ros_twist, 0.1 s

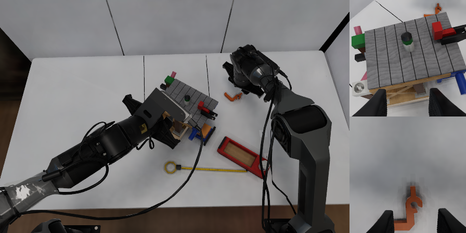R 479 -231 72, 17 -20 -97, -77 -64 0, 36. L 290 34 268, 58 -41 -70, -69 -70 -16, 34. Camera 1 4 861, 43 1 -90, -3 -100 -2

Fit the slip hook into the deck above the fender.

right_twist: {linear: {x: 0.000, y: 0.000, z: 0.000}, angular: {x: 0.00, y: 0.00, z: 0.00}}
right_gripper: {position: 0.036}
left_twist: {linear: {x: -0.136, y: 0.029, z: -0.017}, angular: {x: -0.32, y: -0.84, z: -0.84}}
left_gripper: {position: 0.035}
